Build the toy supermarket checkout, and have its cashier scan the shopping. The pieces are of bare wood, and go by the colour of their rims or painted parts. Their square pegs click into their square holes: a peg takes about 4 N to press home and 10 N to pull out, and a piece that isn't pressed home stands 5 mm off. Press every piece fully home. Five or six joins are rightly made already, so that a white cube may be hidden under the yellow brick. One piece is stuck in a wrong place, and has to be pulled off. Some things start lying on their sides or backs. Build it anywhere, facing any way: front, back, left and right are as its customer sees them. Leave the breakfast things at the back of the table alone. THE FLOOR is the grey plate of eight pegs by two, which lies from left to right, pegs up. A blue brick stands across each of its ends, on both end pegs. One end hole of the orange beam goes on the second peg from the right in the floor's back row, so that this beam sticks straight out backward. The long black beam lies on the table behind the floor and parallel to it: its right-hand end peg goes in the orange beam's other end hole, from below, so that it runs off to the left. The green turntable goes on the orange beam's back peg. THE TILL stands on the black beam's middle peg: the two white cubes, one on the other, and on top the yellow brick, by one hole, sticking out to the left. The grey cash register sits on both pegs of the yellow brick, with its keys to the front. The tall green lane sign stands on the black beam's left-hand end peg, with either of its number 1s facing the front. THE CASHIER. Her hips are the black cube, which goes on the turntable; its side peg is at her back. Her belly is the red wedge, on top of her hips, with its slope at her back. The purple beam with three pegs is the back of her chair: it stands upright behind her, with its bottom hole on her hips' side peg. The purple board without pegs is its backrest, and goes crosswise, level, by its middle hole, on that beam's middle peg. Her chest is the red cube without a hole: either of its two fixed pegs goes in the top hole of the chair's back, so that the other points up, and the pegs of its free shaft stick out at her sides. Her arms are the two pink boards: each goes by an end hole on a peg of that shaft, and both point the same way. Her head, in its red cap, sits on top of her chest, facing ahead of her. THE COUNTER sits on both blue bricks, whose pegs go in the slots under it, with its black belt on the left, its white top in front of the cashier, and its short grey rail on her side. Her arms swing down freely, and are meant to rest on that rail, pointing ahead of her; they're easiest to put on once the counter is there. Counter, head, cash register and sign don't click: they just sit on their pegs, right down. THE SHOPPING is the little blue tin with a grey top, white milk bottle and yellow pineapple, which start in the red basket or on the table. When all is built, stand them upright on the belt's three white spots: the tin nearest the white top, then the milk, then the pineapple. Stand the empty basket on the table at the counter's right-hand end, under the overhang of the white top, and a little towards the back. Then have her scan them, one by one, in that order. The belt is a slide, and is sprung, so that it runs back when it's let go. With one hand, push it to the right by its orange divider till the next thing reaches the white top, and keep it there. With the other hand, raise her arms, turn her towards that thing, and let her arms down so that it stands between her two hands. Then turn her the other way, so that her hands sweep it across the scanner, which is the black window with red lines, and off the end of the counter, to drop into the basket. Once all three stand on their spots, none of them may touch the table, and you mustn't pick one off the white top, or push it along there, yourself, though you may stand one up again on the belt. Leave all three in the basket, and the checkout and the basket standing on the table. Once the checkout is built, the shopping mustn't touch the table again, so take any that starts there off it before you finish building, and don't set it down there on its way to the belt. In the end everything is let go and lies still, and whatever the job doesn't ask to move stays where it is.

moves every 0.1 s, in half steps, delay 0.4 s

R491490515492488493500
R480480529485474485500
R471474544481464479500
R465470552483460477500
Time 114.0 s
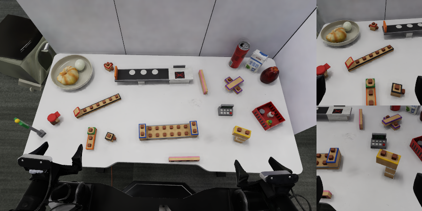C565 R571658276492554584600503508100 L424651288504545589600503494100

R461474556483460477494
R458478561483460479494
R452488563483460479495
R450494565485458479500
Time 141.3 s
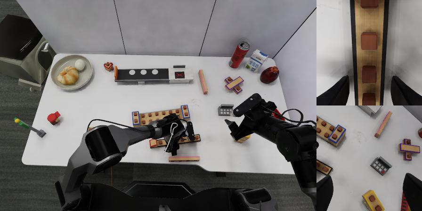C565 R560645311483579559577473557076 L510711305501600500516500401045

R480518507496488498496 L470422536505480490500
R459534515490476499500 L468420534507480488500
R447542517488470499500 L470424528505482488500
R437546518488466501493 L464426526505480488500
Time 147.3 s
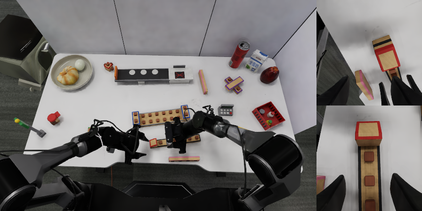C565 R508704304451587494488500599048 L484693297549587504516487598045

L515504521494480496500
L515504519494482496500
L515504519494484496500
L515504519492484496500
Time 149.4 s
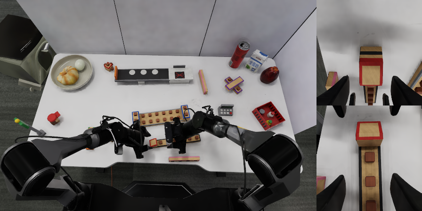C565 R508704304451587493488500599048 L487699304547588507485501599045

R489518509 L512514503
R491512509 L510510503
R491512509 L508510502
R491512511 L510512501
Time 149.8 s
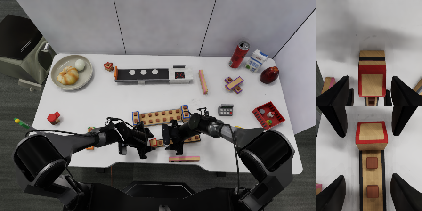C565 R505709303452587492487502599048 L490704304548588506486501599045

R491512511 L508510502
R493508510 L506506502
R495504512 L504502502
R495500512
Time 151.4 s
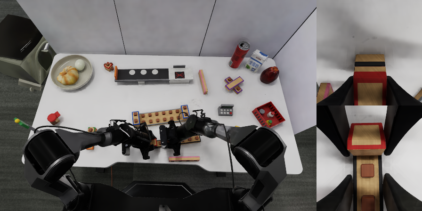C565 R503713303452587493487501599031 L493708304548588506486501599031

R509516491496498496490
R513522487496498494490 L500494502
R517528485494500492490 L502492502
R519528483494500492490 L502490500
R519528483494498492490 L502486500
R519528481494498492490 L502482500
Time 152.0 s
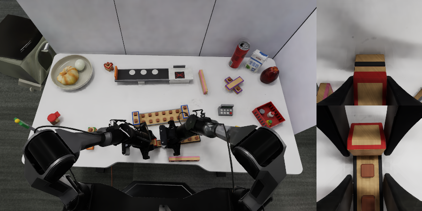C565 R503713304452587493487501599031 L493708304548588506486501599031

R519528481494498492490 L504478500
R519528481494498492490 L504476500
R521528481494498492490 L506472500
R521528483494500492490 L506468500502500494490
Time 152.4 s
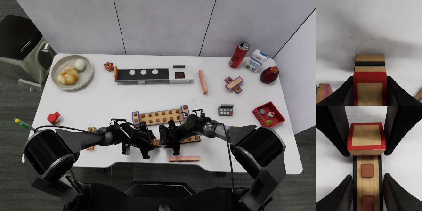C565 R503713304451587493488501599031 L492708305546588506486501599031

R523528483493500490490 L508468502504500494490
R521526483493498490490 L510470501504500492490
R523528483494500492490 L510472501504500492490
R523528483494500492490 L510472501504502492490
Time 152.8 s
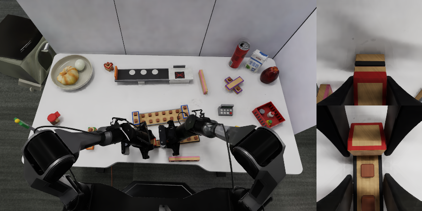C565 R502713304451587493487501599031 L492708304545589505485501599031

R523528483493498490490 L510472501504500492490
R523526485494498492490 L510472501504500492490
R523528483493500490490 L510474501502500492490
R521526483494498492490 L508492502
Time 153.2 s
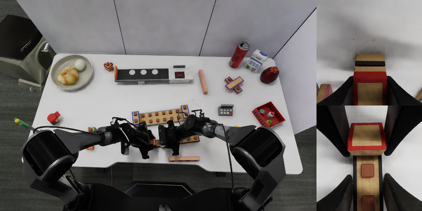C565 R502712304451587493487500599031 L492708304545589505485501599031

R521526483494500492490 L496512492
R521526483494498492490 L491518491496502506490
R521526481494498492490 L491518491496502506490
R521526481494498492490 L492516493496502504490
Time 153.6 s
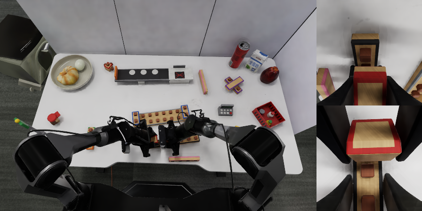C565 R502713304451587493487501599031 L494702306549586509484499599031

R521526483494498492490 L494512494
R523526483494500492490 L496508494
R521526483494498492490 L496504496
R521526481494498492490
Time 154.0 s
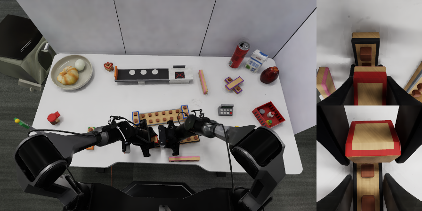C565 R502713304451587493487501599031 L494702306550586508485499599031

R521526481494498492490
R521526483494498492490
R523526483494498492490
R516512493498500496490 L486492501
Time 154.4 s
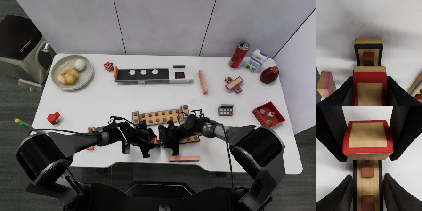C565 R502713304451587493487501599031 L493703305549587507486500599031

R508498506502502500490 L472486498500498502490
R510500505500502498515 L462478496
R510502503500502498515 L458472497500498502490
R518490503500502498512 L472456498
R522474503 L488442499
R532450502 L494460496508516506490
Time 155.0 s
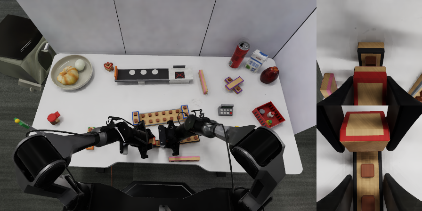C565 R502713304451587493487501599032 L491703304548587506485501599031

R540432500 L494480498514530507490
R532444496 L492494496519542509490
R520466493 L494496496521546509490
R509482491 L494496498521548509490
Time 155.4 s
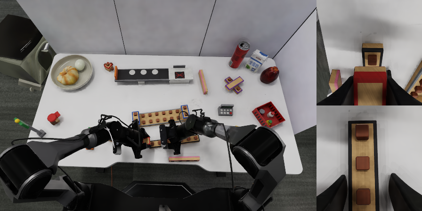C565 R504713305453588495488499599044 L486698303547588505485502599031

R506486492 L492496498521548509490
R506486494 L492498498521550509490
R506490494 L492498498521550511490
R504494496 L490498499521550511490
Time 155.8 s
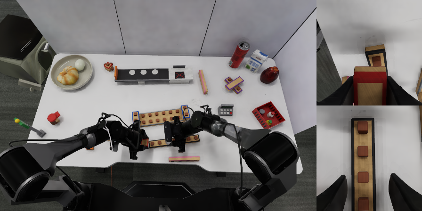C565 R508706306453588495487499599044 L484696301543590502506495600031

L490500499519550511490
L490500499517550509490
L490500499517550509490
L488500499517550509490
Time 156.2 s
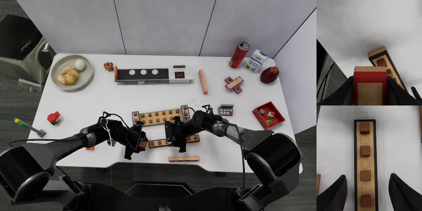C565 R508705305452588495488499599044 L483697300539592500529488595031

L488500501517550511490
L488500503517552511490
L486500503515552509490
L484500503515552509490
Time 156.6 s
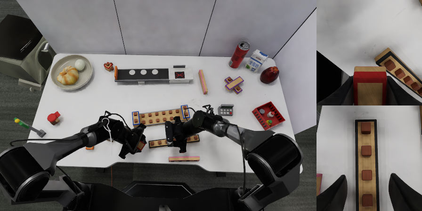C565 R508705305452588494488500599044 L480697299533594497554483582031

L484500503515550509490
L482500507515550511490
L484498507515552511490
L485498509513552511490
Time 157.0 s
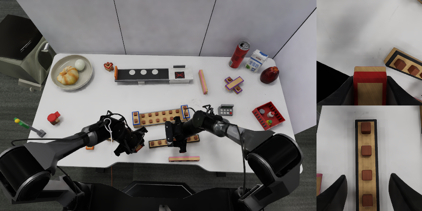C565 R508705305452588494488500599044 L478698298527596496575482563031

L483498509513552511490
L483498509511552511490
L481498509511552511490
L481498509511552511490
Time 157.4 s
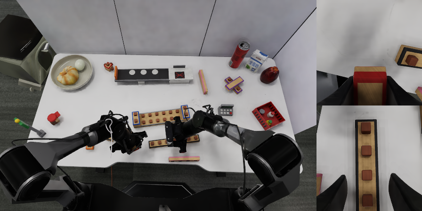C565 R508705305452588494488500599044 L474698297519598494592484536031

L481498511511552511490
L481496513509552511490
L481496515509552511490
L481496515507550514490
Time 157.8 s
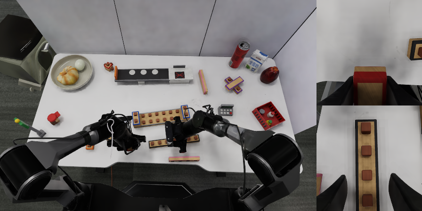C565 R508705305452588494488500599044 L471699297512599494598488513031

L481496515507550514490
L479496515507552514490
L479494517507552514490
L479494519505552514490
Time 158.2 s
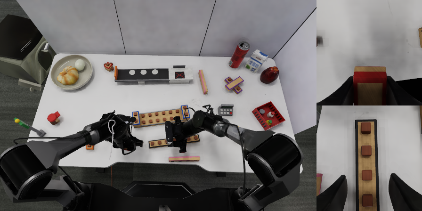C565 R508705305452588494488500599044 L466699298503600495598496482031

L479494519505552514490
L479494519503552514490
L479494519503550514490
L479492521503550516490
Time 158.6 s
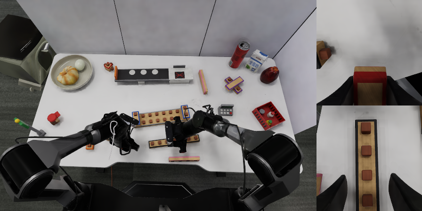C565 R508705305452588494488500599044 L462699299495600496590503456031

L479492521503550516490
L479492523501550516490
L479492523499550516490
L481492523499550516490
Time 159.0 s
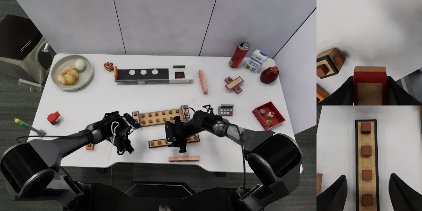C565 R508705305452588494488500599044 L457699300486599499574509433031

L481492525499550518490
L481492525497550518490
L481492525497550518490
L481492525495550518490
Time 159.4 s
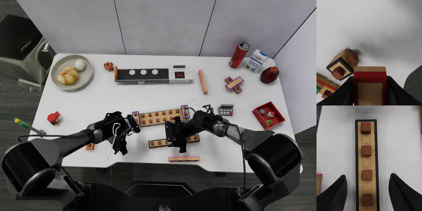C565 R508705305452588494488500599044 L453698302478597502552513416031

L481494525495550518490
L483496525495550518490
L483496525493548518490
L489496519495534514490
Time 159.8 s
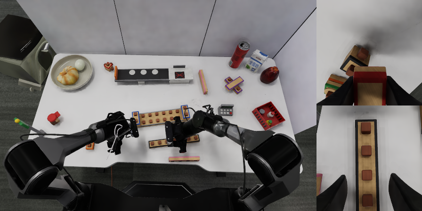C565 R508705305452588494488500599044 L449698304469595505527514405031

L489498515495530514490
L489500515495530514490
L491500515495530512490
L491502515495534512490
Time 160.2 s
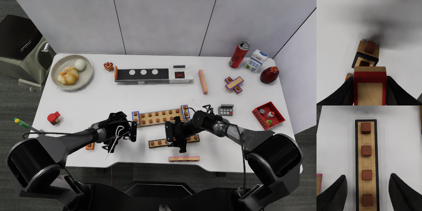C565 R508705305452588494488500599044 L445698307463592510500511401031

L489506515493536514490
L491506513493532514490
L497504510496522508490
L502502508500514504490
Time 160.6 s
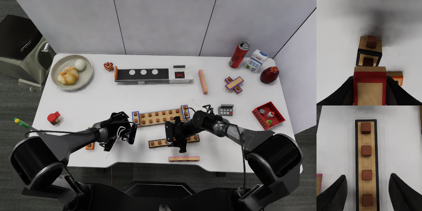C565 R508705305452588494488500599044 L443698309458590512485506401031

L504502506502508502490
L504502506
L504500506
L504500506
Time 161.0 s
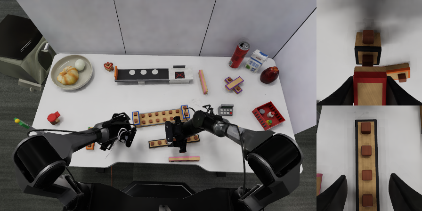C565 R508705305452588494488500599044 L441698310455588514472501404031

L504500506
L504502504
hold
hold
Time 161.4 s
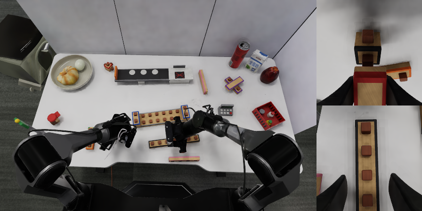C565 R508705305452588494488500599044 L441698310454588515470501405031

hold
hold
hold
L500506500
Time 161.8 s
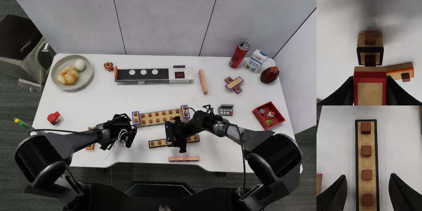C565 R508705305452588494488500599044 L442699311454587516469501405031

L502512498500498498490
L502512498
L502510500
L500510500
L500510500
L500512500
L500508500
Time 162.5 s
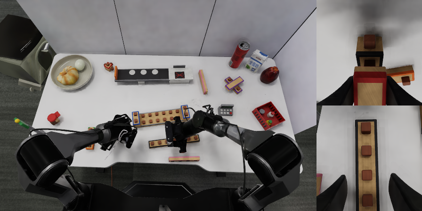C565 R508705305452588494488500599044 L442700310455588516469501405031

L500508498
L500502498
hold
hold
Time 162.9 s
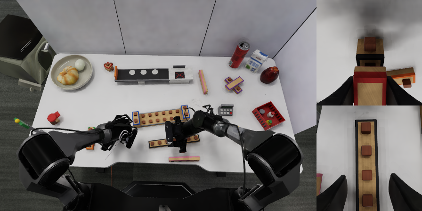C565 R508705305452588494488500599044 L442702311455588516469501405031

hold
L500506498
L500512498498500500490
L500516498
L500518496496504500490
L500516496
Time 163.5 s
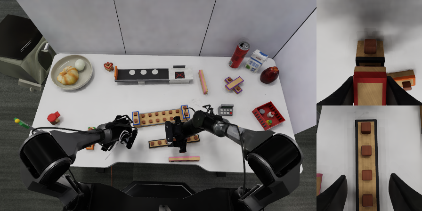C565 R508705305452588494488500599044 L442702310455588516469501405031

L500512496
L500510496
L500508498
L500504500500500500490
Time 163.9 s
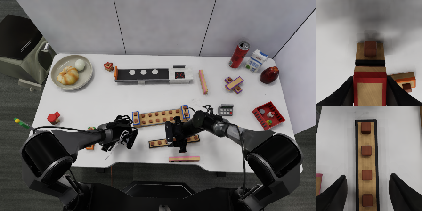C565 R508705305452588494488500599044 L442703310455588516469501405031

L500500504502502500490
hold
hold
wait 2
L500500502500500500516
